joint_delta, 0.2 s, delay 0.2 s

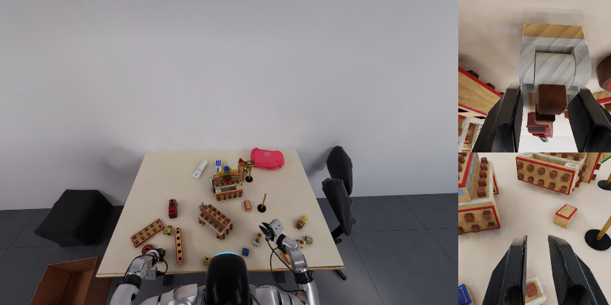R joints -6 -58 -20 -25 52 41 36, 295 -167 136, 69 64 -34, 68 -74 -1, 17. L joints 39 85 30 -15 93 -40 6, 194 324 36, 48 -4 -88, 4 100 -2, 32. Camera -61 -8 1004, 70 1 -72, 2 -100 1

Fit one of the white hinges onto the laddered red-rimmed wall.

R500500500500500500500501 L523493578497494459499468
